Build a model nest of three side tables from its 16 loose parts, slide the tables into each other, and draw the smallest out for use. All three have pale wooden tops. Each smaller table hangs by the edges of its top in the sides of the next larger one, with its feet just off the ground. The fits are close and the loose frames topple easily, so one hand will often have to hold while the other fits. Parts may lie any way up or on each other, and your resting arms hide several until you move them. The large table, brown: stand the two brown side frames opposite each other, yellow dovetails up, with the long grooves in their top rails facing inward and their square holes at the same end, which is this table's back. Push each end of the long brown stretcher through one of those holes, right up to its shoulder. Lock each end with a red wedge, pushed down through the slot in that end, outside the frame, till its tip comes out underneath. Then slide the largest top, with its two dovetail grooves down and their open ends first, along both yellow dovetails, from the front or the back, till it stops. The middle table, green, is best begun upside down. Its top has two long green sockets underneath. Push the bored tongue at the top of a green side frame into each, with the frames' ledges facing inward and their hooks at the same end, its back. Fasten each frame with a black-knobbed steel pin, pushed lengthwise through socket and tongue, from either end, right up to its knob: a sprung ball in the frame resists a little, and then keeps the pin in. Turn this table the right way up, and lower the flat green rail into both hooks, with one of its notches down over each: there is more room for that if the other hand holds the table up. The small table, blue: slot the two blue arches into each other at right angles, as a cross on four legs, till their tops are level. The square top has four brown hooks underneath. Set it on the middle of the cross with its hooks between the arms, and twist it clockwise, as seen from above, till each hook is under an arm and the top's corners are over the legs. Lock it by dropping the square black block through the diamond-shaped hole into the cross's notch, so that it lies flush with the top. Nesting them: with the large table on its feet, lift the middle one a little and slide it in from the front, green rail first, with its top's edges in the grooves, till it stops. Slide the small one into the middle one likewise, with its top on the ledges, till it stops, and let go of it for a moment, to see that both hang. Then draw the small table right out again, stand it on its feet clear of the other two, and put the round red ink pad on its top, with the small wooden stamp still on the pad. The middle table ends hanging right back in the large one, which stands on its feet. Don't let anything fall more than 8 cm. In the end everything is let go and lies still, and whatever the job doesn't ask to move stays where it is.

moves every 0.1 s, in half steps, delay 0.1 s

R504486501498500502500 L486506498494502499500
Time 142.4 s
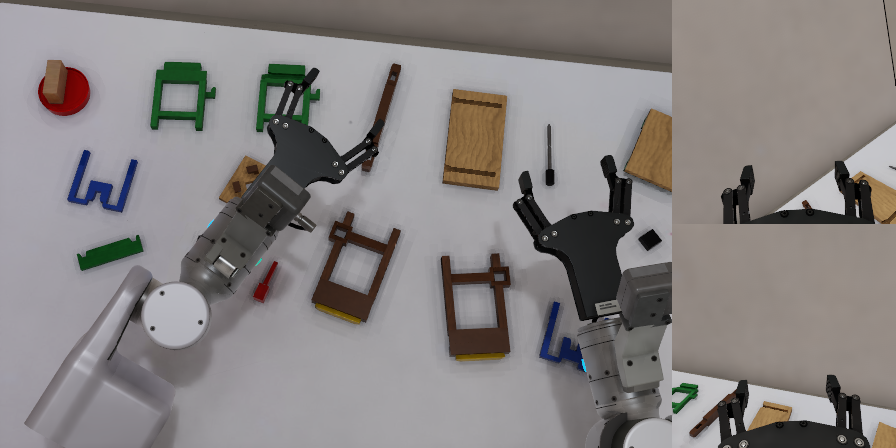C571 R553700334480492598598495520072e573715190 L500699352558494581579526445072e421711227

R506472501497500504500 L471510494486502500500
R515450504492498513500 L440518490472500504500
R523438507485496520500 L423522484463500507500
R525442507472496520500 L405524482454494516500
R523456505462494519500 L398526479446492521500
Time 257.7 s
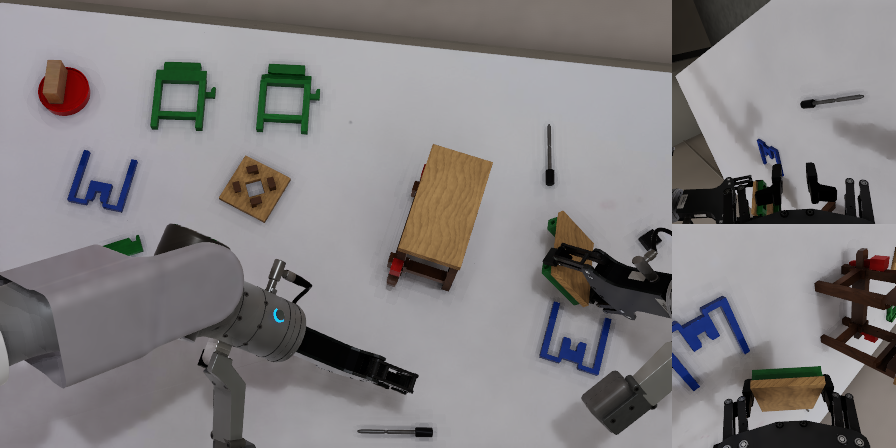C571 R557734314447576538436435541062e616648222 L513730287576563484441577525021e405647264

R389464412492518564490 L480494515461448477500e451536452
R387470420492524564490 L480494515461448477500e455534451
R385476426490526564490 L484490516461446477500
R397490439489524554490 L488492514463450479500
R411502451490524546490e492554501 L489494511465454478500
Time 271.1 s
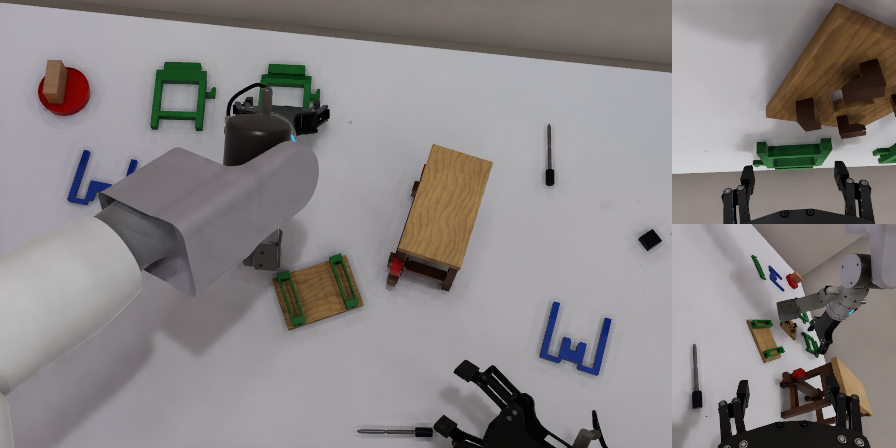C571 R525722283422523558517419556071e621657202 L480745373503576565400500505072e430660276

L497512506
L498508502
hold
hold
hold
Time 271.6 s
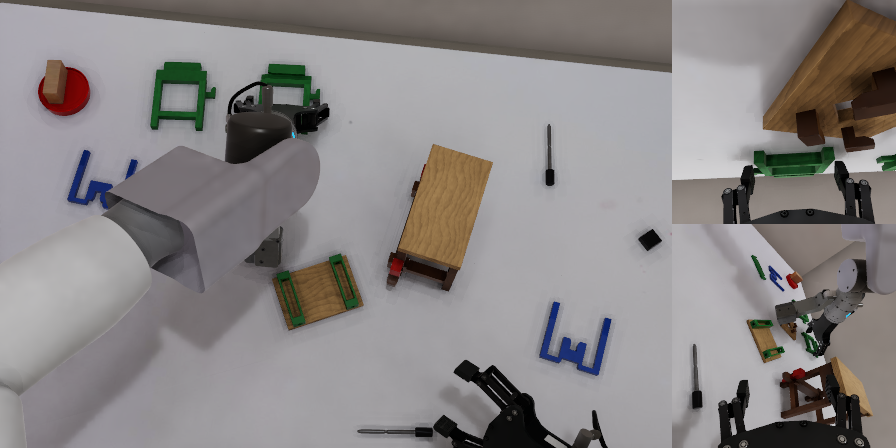C571 R525722283422523558517419556071e621657202 L480747374503576565400500505072e432661276

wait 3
R500506498492498499460 L500500500500500500460
R502512498484496498460 L500500500500500498460
R506518497471496496463 L500500500500500500460
R507528495461496493482 L498500500500500500460
R505532493451494494493 L500494500500498500460
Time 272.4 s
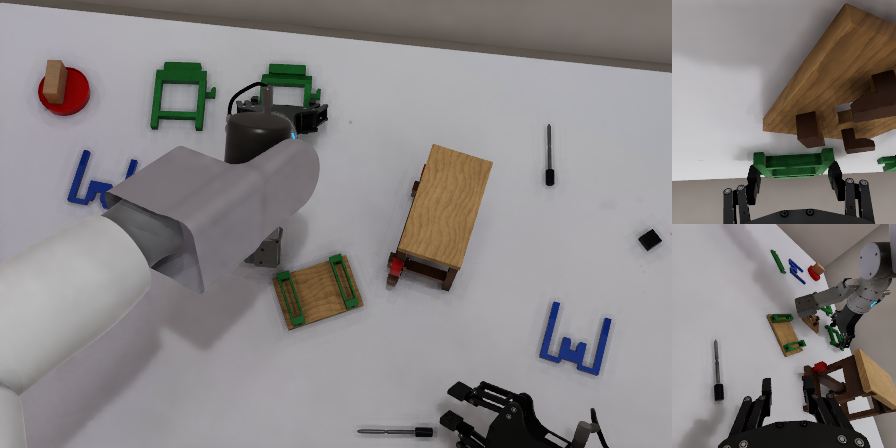C571 R526727281421535550514430570026e621656202 L480747374503576565400500505061e432661276

R507538493441492494500 L500488500
R509540495440492490500 L503474494495496495490
R512540496440492490500 L503460490492490489490
R510534497447492493500 L508450481489480479490
R510530503457494494500 L514450468482472472490
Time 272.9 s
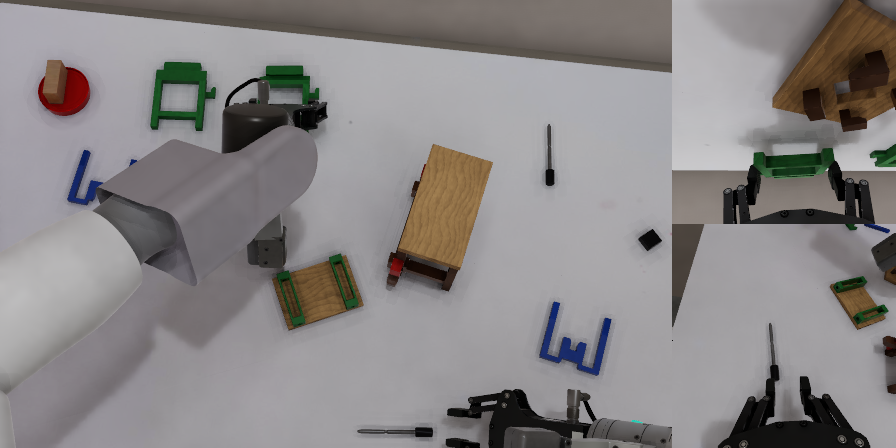C571 R528738277422560516504479598022e620655209 L480743371504579561400506498061e429659275

R506524503469496494500e486516534 L518452455475464465490
R504516503479498495500e491516523 L519454449472460459490
R500508502490500499500 L519460447472458457490
R501504504 L519468445470456456490
L519472443470456456490
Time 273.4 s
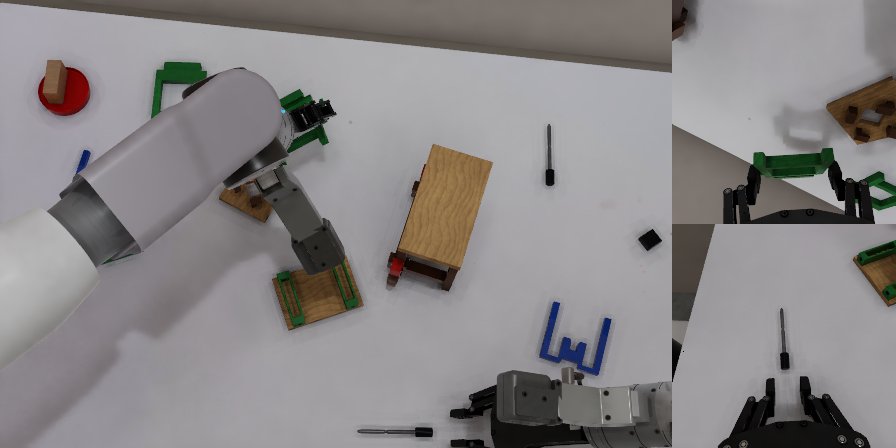C571 R529742277424565501501500600022e617657217 L485733357515590542415533459061e421658272

L517472443470456458490
L518476441468456458490
L518478441468456458490
L516482441470456458490
L516484439470456458490
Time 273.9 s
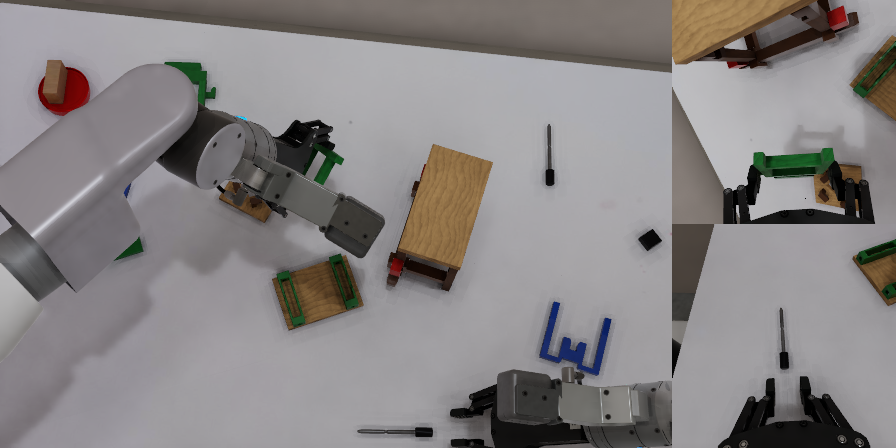C571 R529742277424564501501500600022e617657217 L490727342538589526457541420061e410663265

L516486439468456458490
L516488439468456458490
L516492439470456458490
L516496437468458458490
L515506444471464464490
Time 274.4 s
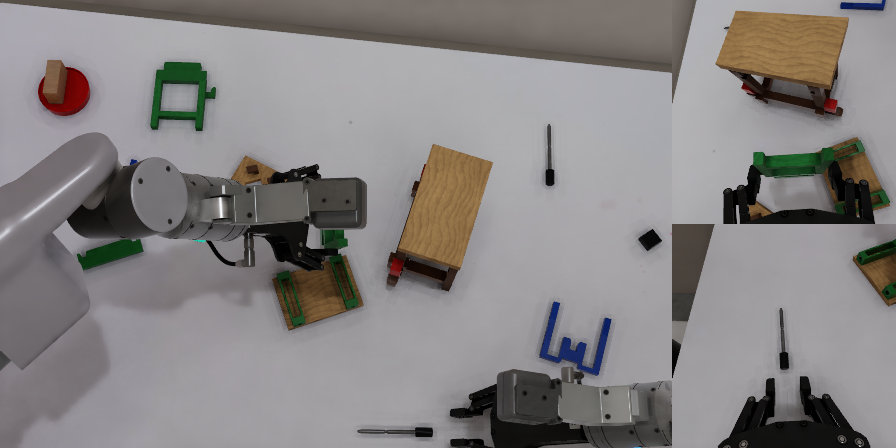C571 R529742277423564501501500600022e617657217 L495724328560577522504525403061e399670254

L512512452476468469490e476538443
L507518463483478478490e486532455
L505522475490486487490
L503518490495494495490
L501512494
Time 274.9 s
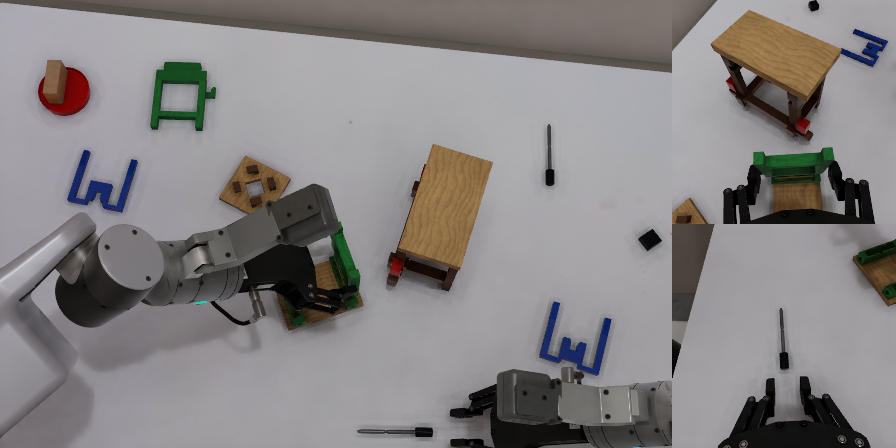C571 R529742277423564501501500600022e617657217 L498728318572565526533501406061e394678242

L500504500
hold
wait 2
R492506499 L500500500
R486512500 L498502500
R480520501
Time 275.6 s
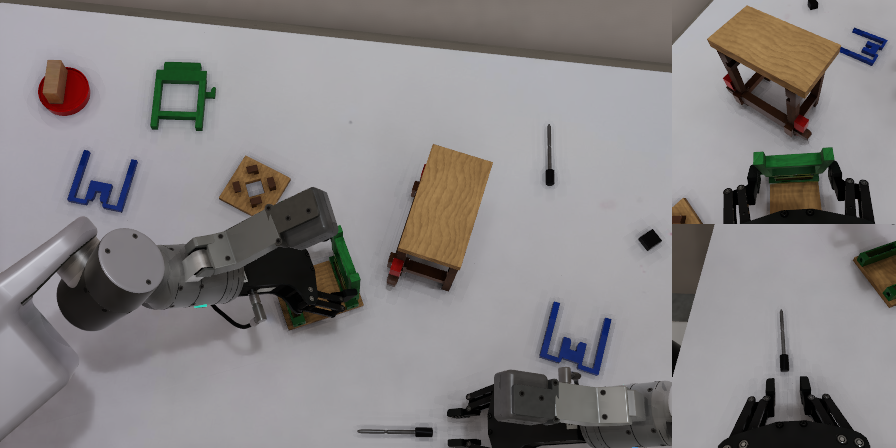C571 R528742277423564500501500600022e617658218 L498729318572565526533501406061e394678241

R478526501 L500504498
R479526497 L500504498
R483524496 L500506500
R490516499 L500506500
R496510499 L500506500
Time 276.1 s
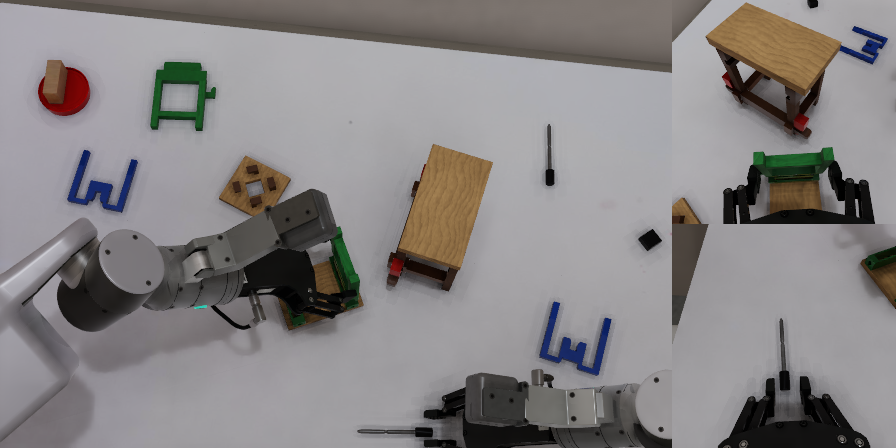C571 R522747277423564500501500600022e615660221 L498730318572565525533500406061e394678241

R500506500 L498506500
R502506500 L498506500
R504506497 L500510500
R504506497 L500512502
R504506497 L500512500
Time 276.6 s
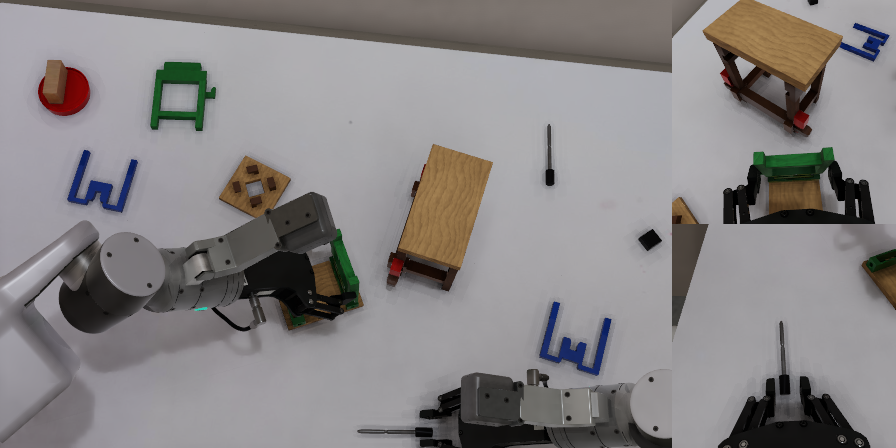C571 R522747277423564500501500600022e615661222 L498731318572565525533501406061e394679241

R504506497 L500512500
R504506497 L500510500
R504506497 L500508500
R504506497
R504506497
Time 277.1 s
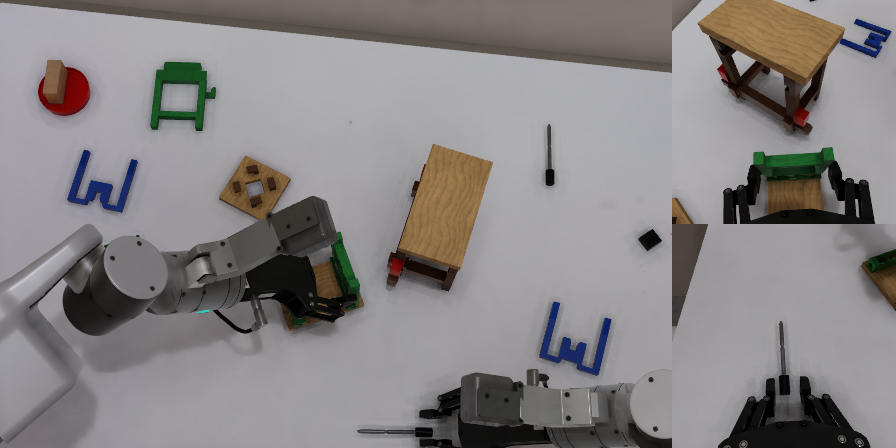C571 R521747277423564501501500600022e615661222 L498734318572565525533501405061e395680241

R504506497
R504506497
R504506497
R504506497
R504506497
R504506497
R504506497
R504506497
R504506497
R504506497
R504506497
R504506497
R504506497
R502506498500500498478
R500508498500500498478
R500506500500500500490
R500506500500500500491
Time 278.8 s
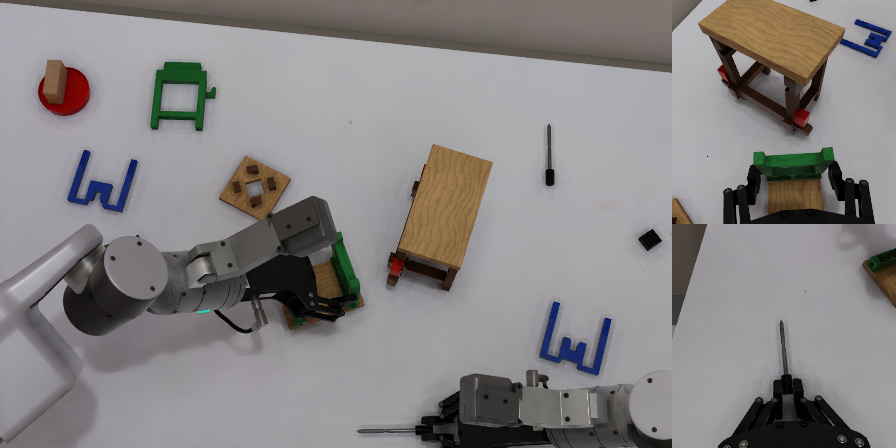C571 R521748277423564501501500600009e615661222 L498734318572564525533501406061e395680241

R502498498498500498491
R502492498498500498491
R498482502500510500491
R495474509502520500491
R486472514502534502491
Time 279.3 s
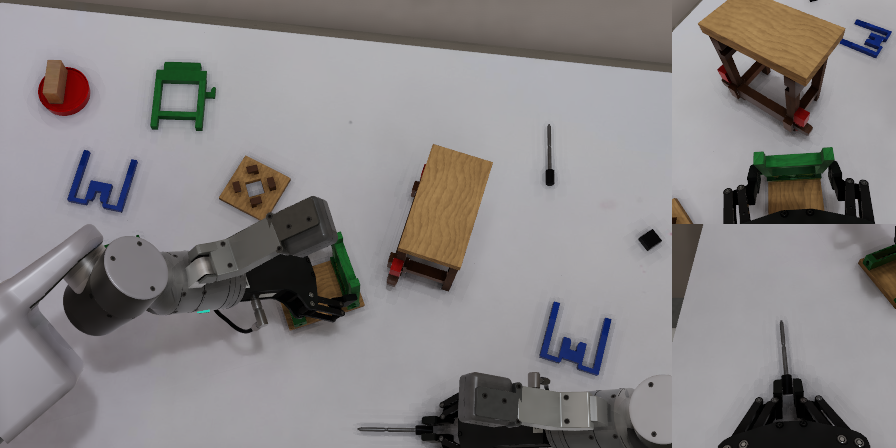C571 R521747277424565504506501600009e615660220 L498734318572564525533501406061e395680241

R480474519503548504491
R476488513501560504491
R470496514501568504491
R467500510501570504491
R463500511501570506491
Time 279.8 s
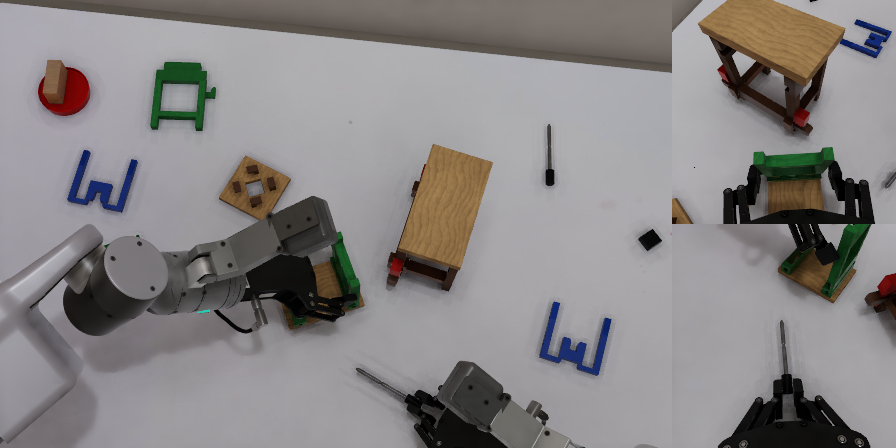C571 R518744285438563546558498581009e616664214 L498734318572564525533501406061e395680241

R463502511501564506491e455592524
R463504513499560506491e439604528
R470506516499548506491
R472506518501534504491
R486508518500520502491
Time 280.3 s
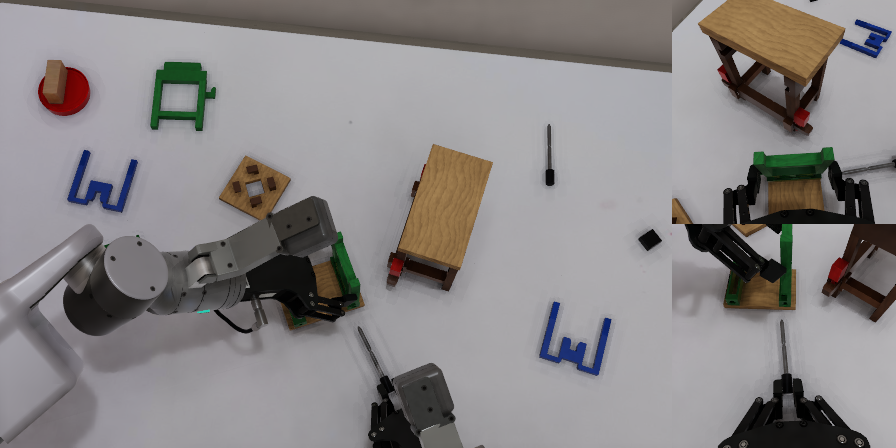C571 R512745289470562573592499539009e605684221 L498734318572564525533501406061e395680241

R488506514500506502491
R499502510
R501498504
hold
hold
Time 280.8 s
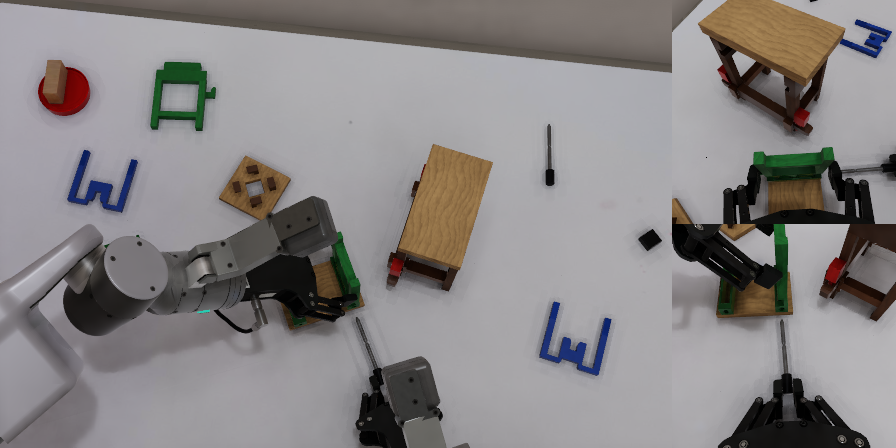C571 R510747291473561574594500534009e601688223 L498734318572564525533501406061e395680241

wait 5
R498500502500502502491
R496500503
R496500503
hold
R499500504
R497502506
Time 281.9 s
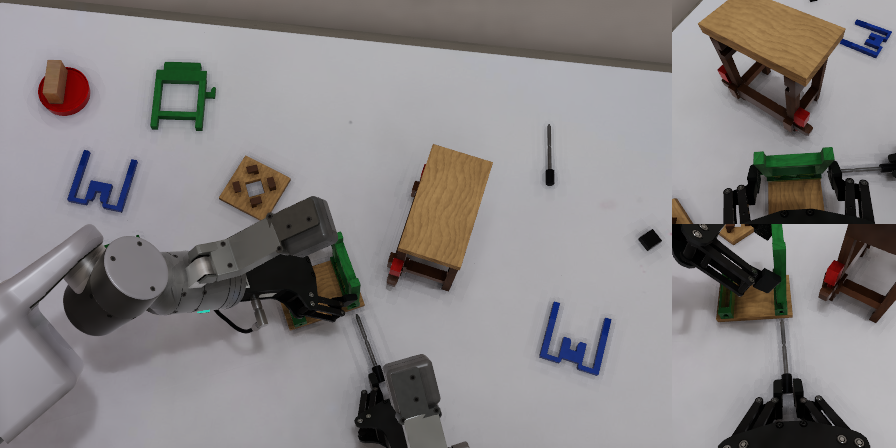C571 R510746292474561575595501533009e600689223 L498734318572564525533501406061e395680241

R497500506
R497500506
R495500507
R495500507
R497500508
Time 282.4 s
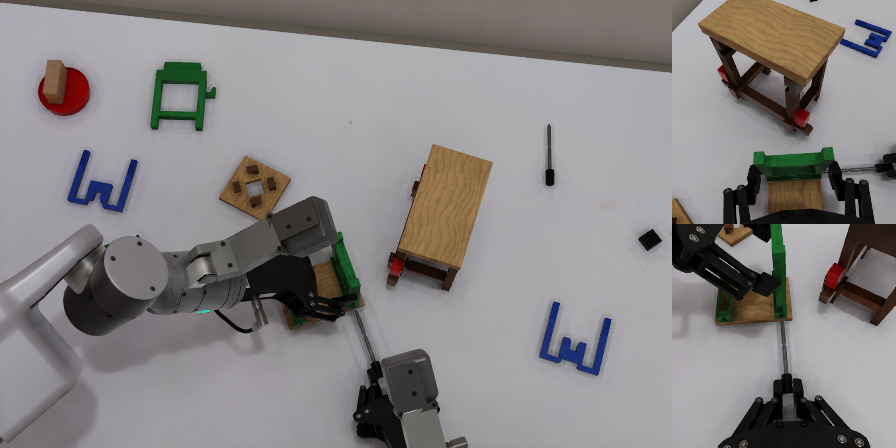C571 R509747293474561575595501532009e600689224 L498734318572564525533501406061e395680241

R497500508
R495498509
R493498511
R494498515
R496498515e492510501
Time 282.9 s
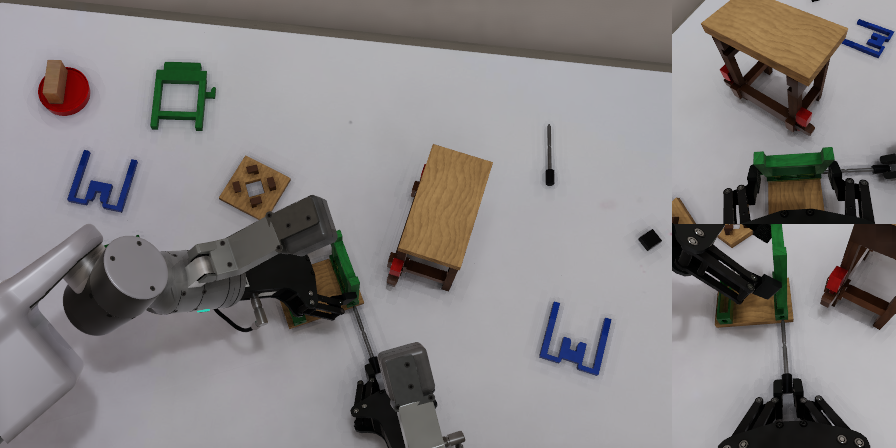C571 R509747295474562574595501533009e599689225 L498733318572564526533501406061e395680241

R496496515e494508499 L501502494
R498496512 L503502492
R499494510 L503502492
R499494508 L505502489
R499494508 L505502489
R499496508 L505502489
R499496508 L505502489
R499494508 L505502489
R499494508 L505502489
R499494508 L505502489
R499494508 L505502489
R499494508 L505502489
R499494508 L505502489
R499494508 L505502489
R499494508 L505502489
R499494508 L505502489
R499494508 L505502489
R501494504 L505502489
R502494500 L505502489
R504496497 L505502489
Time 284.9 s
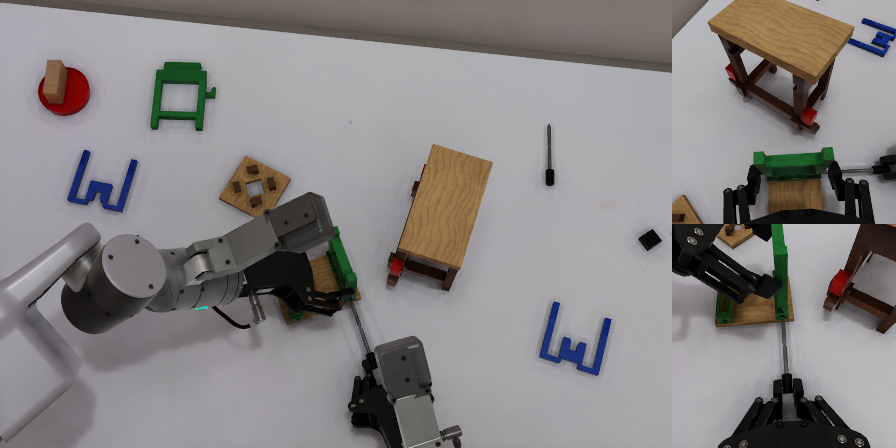C571 R508747296474562574594501533009e598690224 L497733319571564527534502406061e395680241

R503498494 L505502489
R503500494 L505502489
R501502496 L503502492
L503502492
L503502492
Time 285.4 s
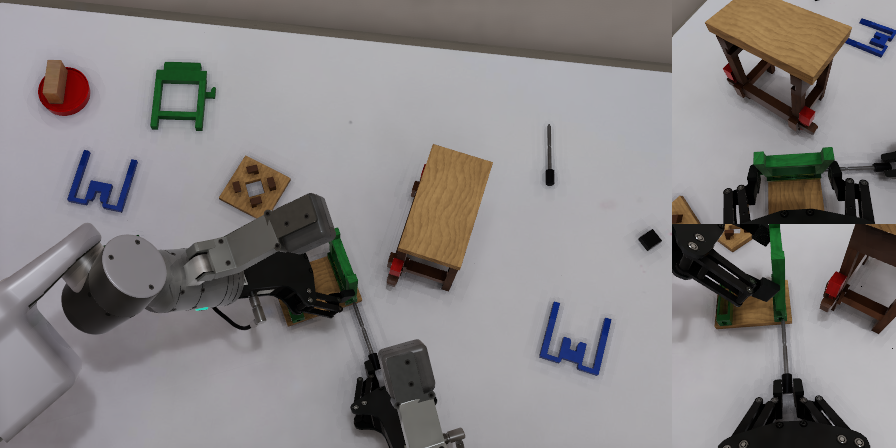C571 R509746295474561575594501533009e599690224 L498733319572564527534501406061e395680241

L503502492
L503502492
L503502492
L503502494
L501502496
L501502496
L501500496
L501500496
L501502496
L501502496
L501500496
L501500496
L501502496
R500500498 L501502496
R501500496 L501500496
R503500494 L501500496
R501500494
R499500494
hold
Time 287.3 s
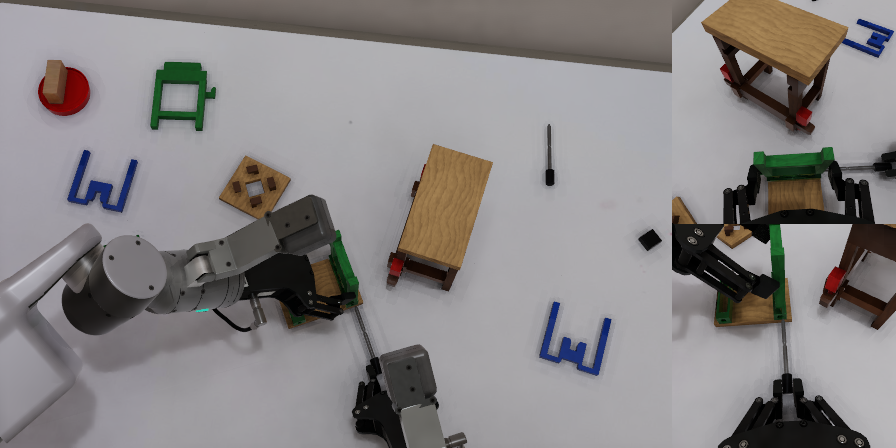C571 R509746294474561575595501533009e599690223 L498734318572564526533501406061e395680241

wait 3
R498500500
R496500501500498500491
R496500501
hold
R497500504
R497500504
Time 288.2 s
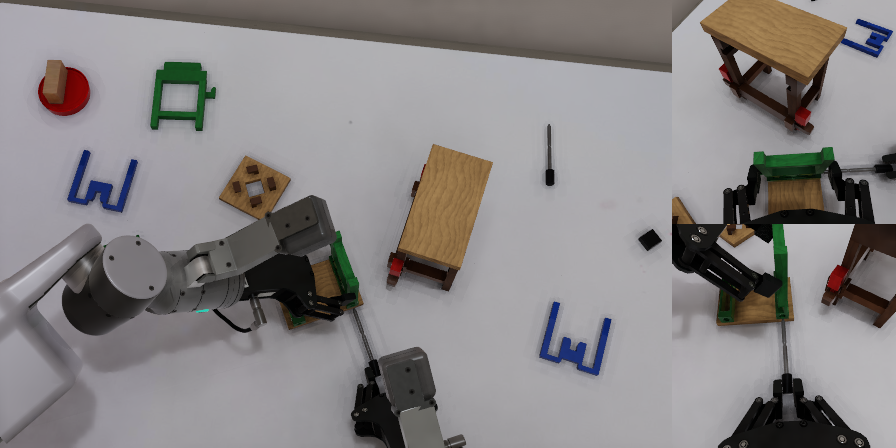C571 R509747294473561575594501533009e599690223 L498734318572564526533501406061e395680241

R498498502
R498498502
R498498502
R497498504
R497498504
R497498506
R497498508
R496496513
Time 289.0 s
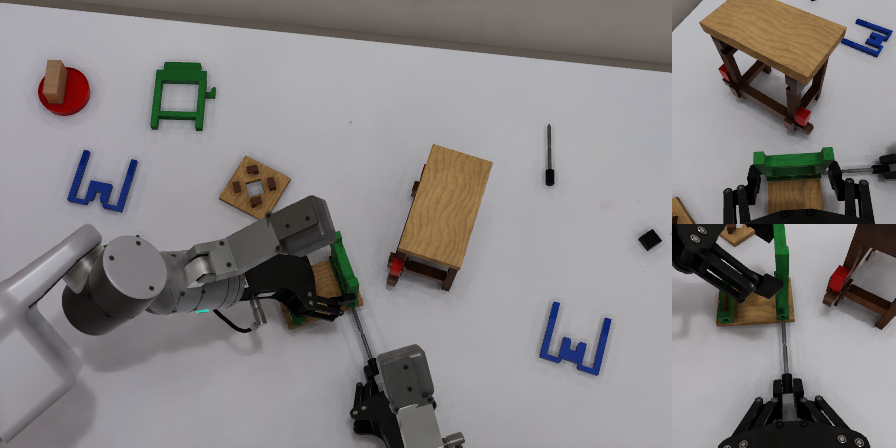C571 R508747294473562574594501533009e599690224 L498734318572565526533501406061e395680241

R494496517
R494494519
R496492517
R498492514 L505502495
R498492514 L505502493
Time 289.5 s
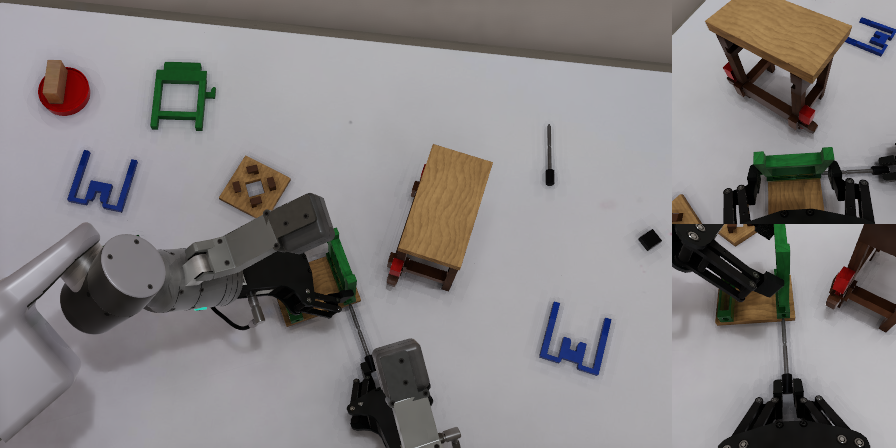C571 R508748295473562574594501534009e598690224 L497733319571565527534502406061e395680241

R498492512 L505502493
R500492512 L505502493
R500492512 L505502491
R500492512 L507502491
R500492512 L507502491
R500492512 L505502491
R500492512 L505502491
R500492512 L507502491
R500492512 L507502491
R499492510 L507502491
R499492510 L507502491
R500492512 L507502491
R500492512 L507502491
R499492510 L507502491
R501492506 L507502491
R502492502 L507502491
R504492497 L507502491
R503494494 L505502491
R501496496 L505502493
hold
